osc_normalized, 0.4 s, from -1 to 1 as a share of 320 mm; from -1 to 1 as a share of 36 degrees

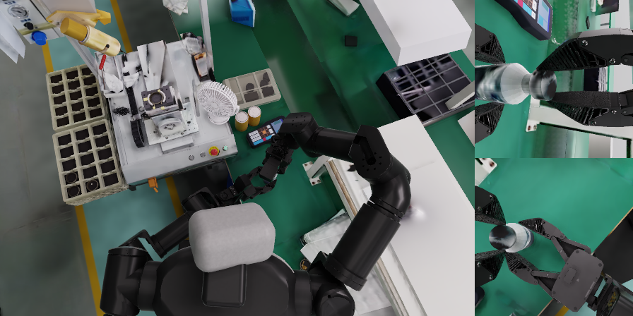R 411 -143 140, -9 4 -99, 43 90 0, 33. L 410 -145 60, 54 -77 -35, -82 -57 0, 48. Camera 51 -18 1293, 33 1 -95, 6 -100 1

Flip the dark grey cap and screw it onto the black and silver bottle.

[0.002, 0.000, 0.010, -0.005, 0.003, -0.447, 0.56, 0.000, 0.000, 0.000, 0.000, 0.000, 0.000, 0.29]
